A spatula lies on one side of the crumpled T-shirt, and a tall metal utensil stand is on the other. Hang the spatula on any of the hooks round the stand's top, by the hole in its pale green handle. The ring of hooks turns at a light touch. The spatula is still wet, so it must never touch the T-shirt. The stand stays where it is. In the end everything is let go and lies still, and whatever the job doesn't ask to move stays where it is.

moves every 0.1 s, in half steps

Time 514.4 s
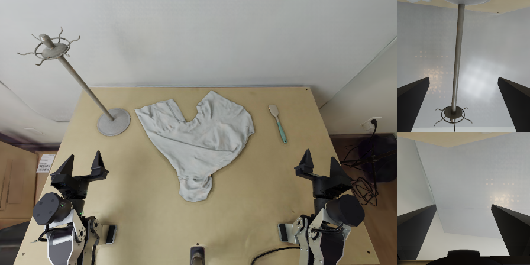C563 R603635302524503597404485524088 L402638303488508599401509487088

R499486504489498500500 L509500503497506506500
R496472510477496503500 L519498507496510513500
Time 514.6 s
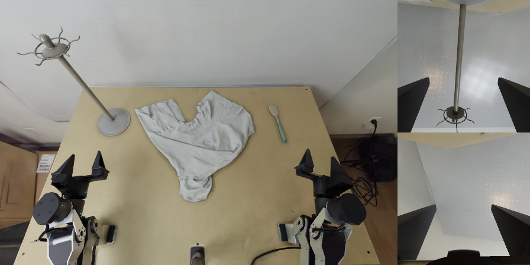C563 R603634302524507597404486525088 L403639303490509599401507490088

R495456520468496505494 L524498509495514517495
R495458526461494507494 L529496511495516520495
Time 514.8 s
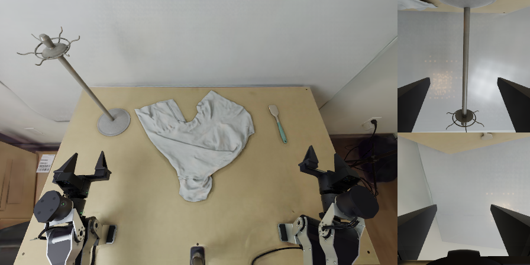C563 R603631303523514596404487525086 L405639304493510599400502493087

R497462535459492505492 L531494511495516520493
R500464541459492505495 L533496512495518520495
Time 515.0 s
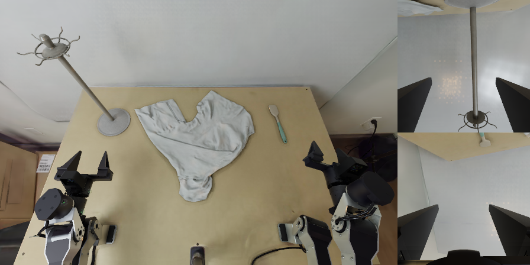C563 R603626306520530593404489525080 L409639305499512599400493500081

R498474551458492504494 L533496512495518520494
R500478558458492504500 L533498512495518520500
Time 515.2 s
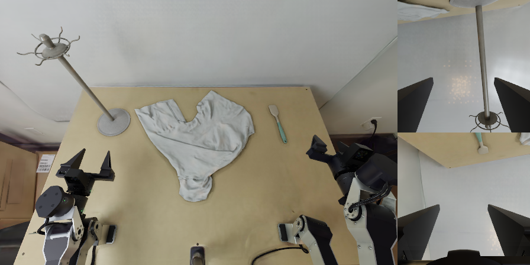C563 R603622311518542589403492523076 L412638306505513599401486506078

R500488564458490504494 L534496511496518521494
R503494566458490504500 L534496511496518521500
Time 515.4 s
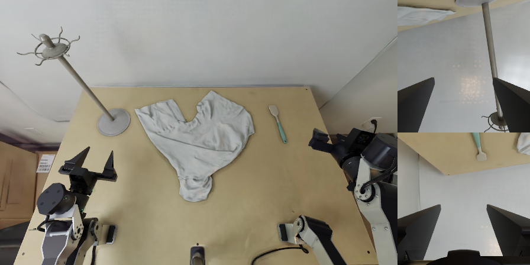C563 R603621316514554583402494521073 L416638307510515598403478513074

R502504571458490504494 L534496511496518521494
R500510575456490502500 L534496511499518521500
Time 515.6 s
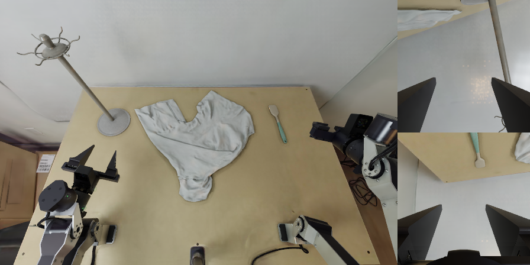C563 R603620321512561578402495519070 L418638307514517598405473518071

R499522576458490501494 L536496509499518521494
R498530578458490501500 L536496509499520521500
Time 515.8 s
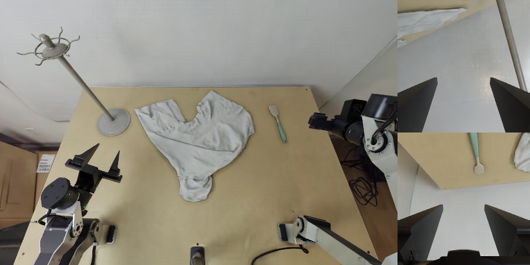C563 R603622329509574567401498515065 L422638308520518596410464525067

R495542575459490502494 L534494511500518520495
R495548575459488502500 L534494511500518520500
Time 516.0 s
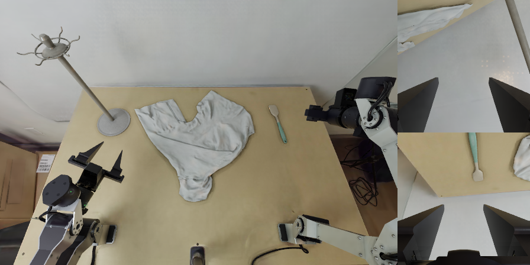C563 R603625336506582558401499512062 L426637309525519595415457531064

R497538550472492501500 L524498507499512513500
R495544545475494501500 L523496508500512511495
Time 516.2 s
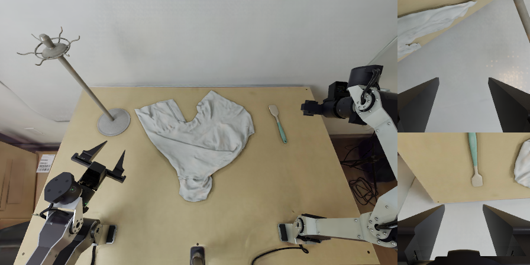C563 R603628341505586550400500509061 L428637309528521594418454534062

R491550547469490501500 L528494508503514517500
R490542543475492501500 L524494507503512511500
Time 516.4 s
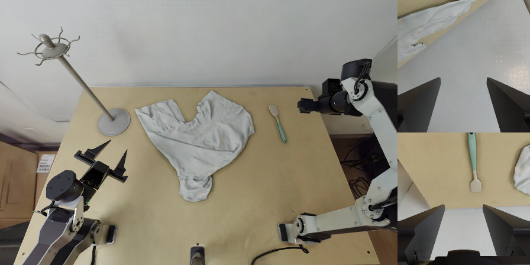C563 R602632345503590543400500506061 L431637310531521593422449538059

R490554540475492501493 L526494505503512511500
R488560538470490499493 L528494505505514515500
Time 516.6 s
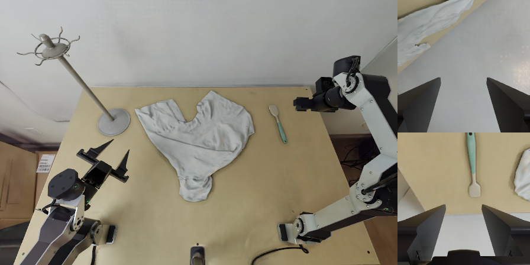C563 R601635347502593538400501504058 L432637310533522592425447540059

R491554536473492499500 L526494505505512513500
R488564533472492501500 L524494507503512511493
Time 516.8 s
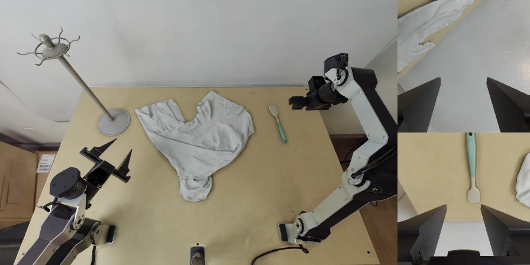C563 R600641351501596527400501500054 L435636310537522590431442543058

R485570530472490501500 L530494506505514515493
R485566527475490501500 L527492506505512513500
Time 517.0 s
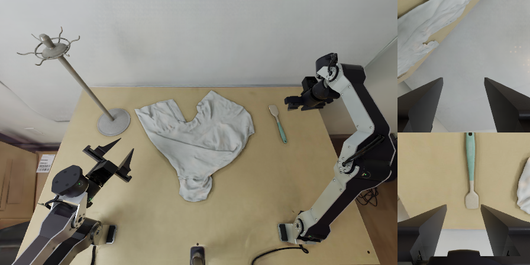C563 R599647354500598519400501497054 L438636311540523589436438545053

R486572520475490501492 L526494505503512511500
R488570516476492499492 L523494505503512511500
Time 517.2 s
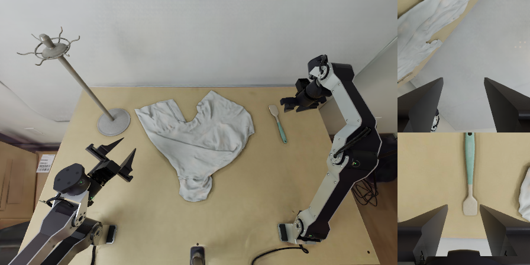C563 R598652356499599512400500494049 L440636311542524587440435547053

R488566513479492499500 L523494505504510510500
R489552509483494500500 L518494504504508507500
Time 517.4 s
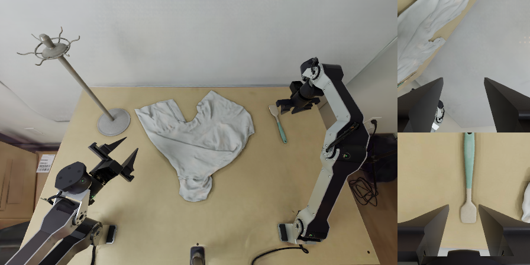C563 R597658357499600506400500491047 L442635311545524586443433548053

R493542504489496500500 L516496504503506506494
R494534503493498499500 L511496505503504506494
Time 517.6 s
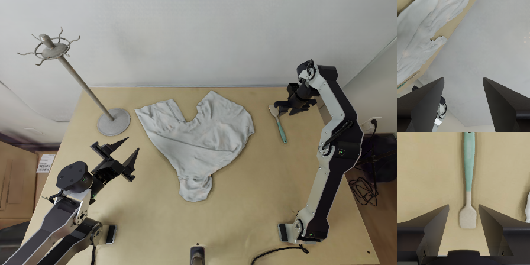C563 R597662357499600503400499490047 L443635311546524586446432548049

R494530503 L510496504503504506500
R494524503 L507496504502504504500
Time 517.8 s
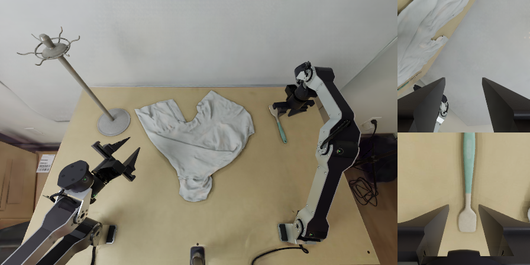C563 R597664358499600502401499490047 L444635311547524585447430549047

R496520502497500500500 L507494504
R497518500 L506496503503504503500
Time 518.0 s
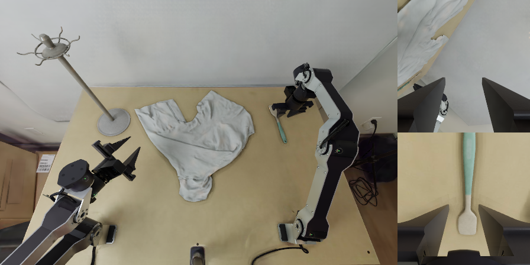C563 R597666358499600501401499490047 L445635311547524585448430549047

R497518503 L507498501
R497516503499498499500 L507498501502502504500
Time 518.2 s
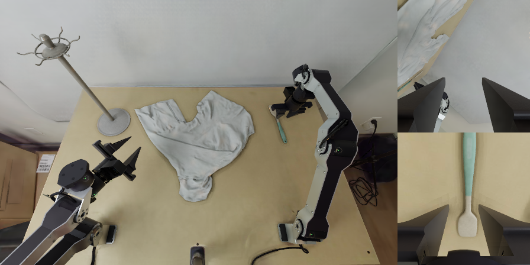C563 R597667358499600500401499490047 L445635311548524584449429549047

R496514502 L506498503
R496508502 L503496503
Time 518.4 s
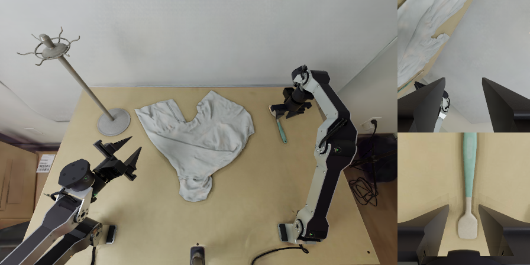C563 R597668358500600500401499490047 L446634311548524584450429549047

R496504502 L503498503
L501498501
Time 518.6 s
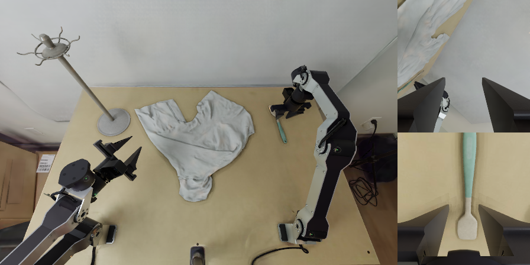C563 R596668358500600500401499490047 L446634311548524584450429549047

hold
hold
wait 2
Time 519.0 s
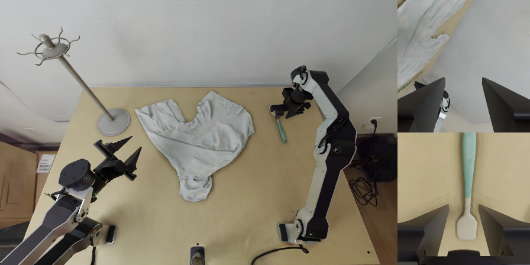C563 R596669358500600500401500489047 L446634312548524584450428549047

hold
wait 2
R499506501
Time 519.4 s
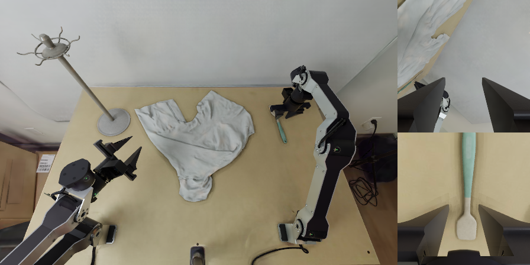C563 R596669358500600500401500489047 L446634312548524584450428549047

R499512501
R499512501
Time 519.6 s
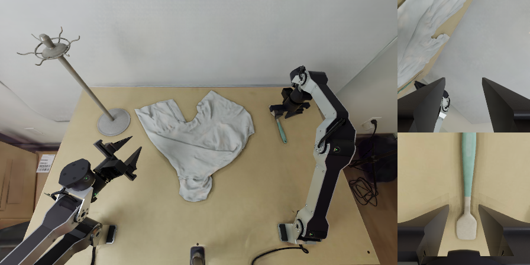C563 R596670358500600500401500489047 L446634312548524584450428549047

R499514499
R497514500
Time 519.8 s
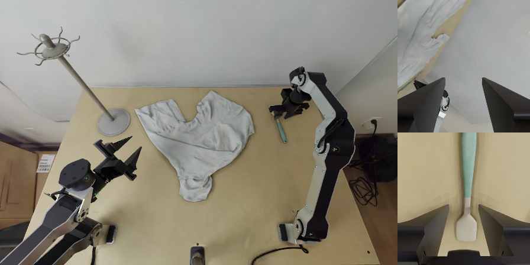C563 R596671359500600500401500489047 L446634312548524584450428549047

R499512499
R499514499
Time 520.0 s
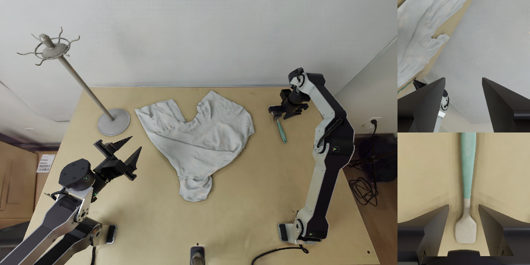C563 R596672359500600500401500489047 L446634312548524584450428549047

R500516500
R500512497
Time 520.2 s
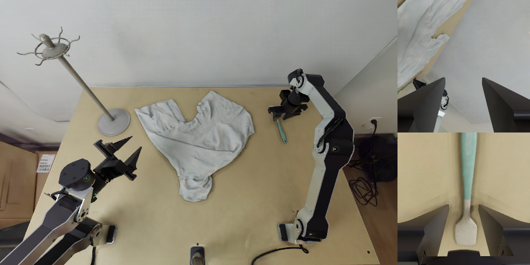C563 R596673359500600500401500489047 L446634312548524584450428549047

R500512497
R500514497
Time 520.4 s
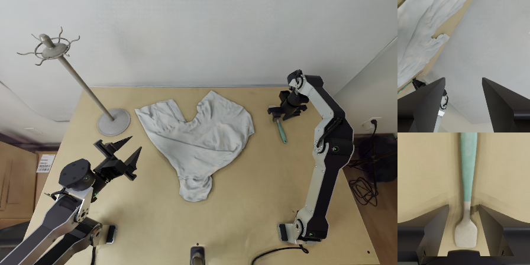C563 R596674359500600500401500489047 L446634312548524584450428549047

R500510500
R500500500
